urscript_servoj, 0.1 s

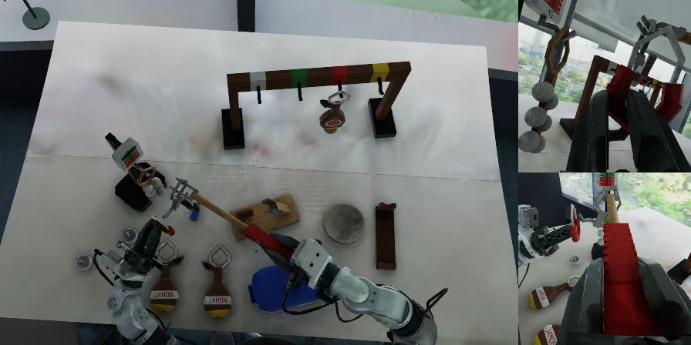R joints -53 -48 2 -38 96 58 -14, 270 11 286, 49 86 -16, 87 -49 2, 22. L joints -21 5 54 -13 -27 32 -62, 315 246 194, 85 -34 41, -48 -83 30, 13. Camera 73 27 1132, 37 1 -93, 6 -100 1
servoj([-0.9258, -0.8432, 0.0296, -0.6678, 1.6692, 1.0132, -0.2484]) # right
rq_move(187) # right
servoj([-0.3651, 0.0923, 0.9378, -0.2313, -0.4640, 0.5501, -1.0850]) # left
rq_move(216) # left

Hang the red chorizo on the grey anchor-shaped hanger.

rq_move(255) # right
servoj([-0.4059, 0.0678, 0.8980, -0.2286, -0.4143, 0.5226, -1.0386]) # left
rq_move(255) # left
